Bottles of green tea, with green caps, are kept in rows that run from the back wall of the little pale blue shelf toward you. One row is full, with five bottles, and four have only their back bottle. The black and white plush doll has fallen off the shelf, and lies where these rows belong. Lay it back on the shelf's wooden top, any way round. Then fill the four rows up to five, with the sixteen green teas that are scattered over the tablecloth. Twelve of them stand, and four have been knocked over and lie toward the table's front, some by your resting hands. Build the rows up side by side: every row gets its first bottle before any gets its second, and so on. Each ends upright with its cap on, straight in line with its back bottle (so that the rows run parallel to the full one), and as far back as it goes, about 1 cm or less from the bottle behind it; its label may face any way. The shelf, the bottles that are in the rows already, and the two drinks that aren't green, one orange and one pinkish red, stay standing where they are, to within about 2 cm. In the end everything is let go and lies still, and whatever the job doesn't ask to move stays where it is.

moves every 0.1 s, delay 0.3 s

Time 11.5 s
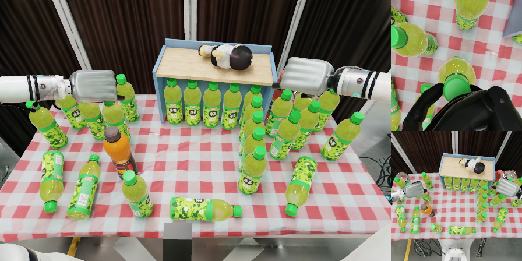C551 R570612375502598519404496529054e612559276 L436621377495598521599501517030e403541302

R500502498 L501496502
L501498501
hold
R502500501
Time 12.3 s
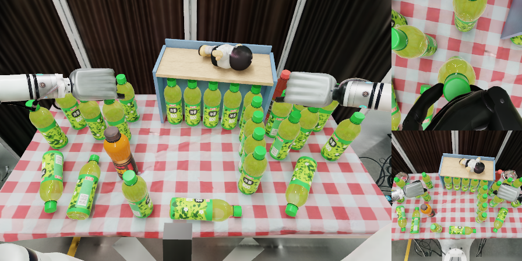C551 R572617372503598522402499519054e610563279 L436620378496597522599500517030e403540302

R502503497 L507498501500499500490
R504506495 L515495502500498500490
R507515493500499500500 L535493503500496499490
R509520492 L549493504500494500490
R506521493499499500500 L560495504499493499490
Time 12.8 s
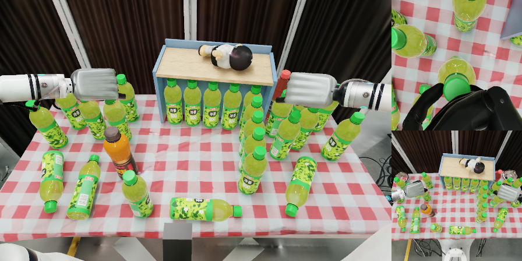C551 R573618371503597522402499519054e610564278 L438619378495597522598501518030e404539302

R503518496 L562496506500491500490
R500514498 L564498504499490500490
R500511499 L566500501497489498490
R500506499500500500460 L567505500497489497490
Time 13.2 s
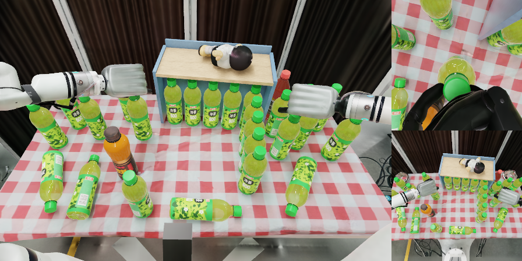C551 R575625369503597523402500517054e610568278 L458617380493597523596501527030e408532304

R500502499500500500460 L569508500496489497490
R500501499500500500476 L570509501497489497490
R501501500499500500476 L569509502499490498490
R501497500499500500476 L567510504500492499490
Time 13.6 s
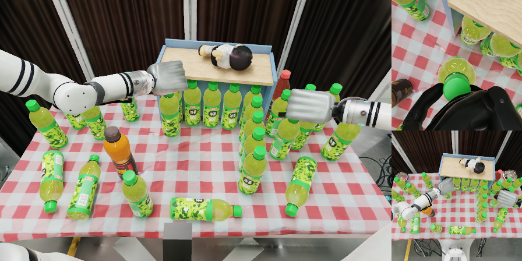C551 R575628369503597523401499517029e609570279 L484617382489597522591501541030e421534311

R500493500 L567510503500493500490
R500484500 L559509502500495500490
R501476502 L551509501500497500490
R501476503 L534509502
